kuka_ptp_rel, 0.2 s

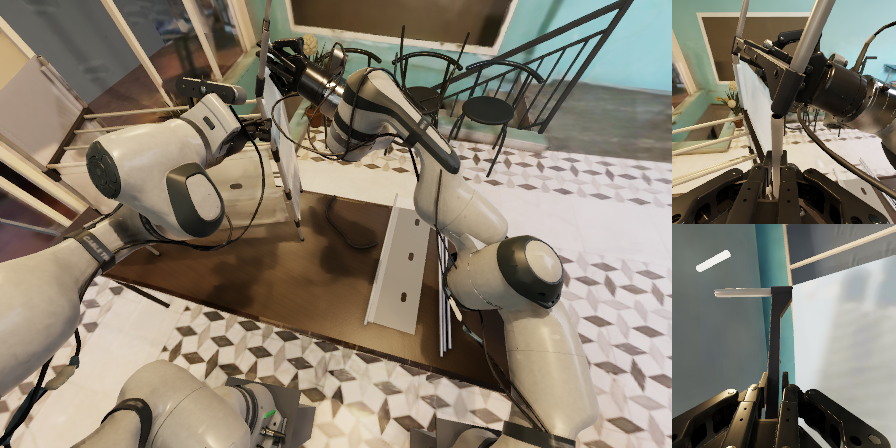R joints 2 84 111 -64 10 174 -1, 694 298 644, 29 88 39, -6 42 -91, 20. L joints -20 -35 16 -147 -14 177 24, 566 282 547, 89 -19 -42, -21 -98 0, 14. Camera 68 6 912, 54 15 -83, 16 -98 -7

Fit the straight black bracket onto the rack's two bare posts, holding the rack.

R: PTP_REL {A1 -1.41, A2 -3.67, A3 -4.31, A4 -0.39, A5 0.59, A6 -0.27, A7 3.08}
R: GRIP(0.2)
L: GRIP(0.4)
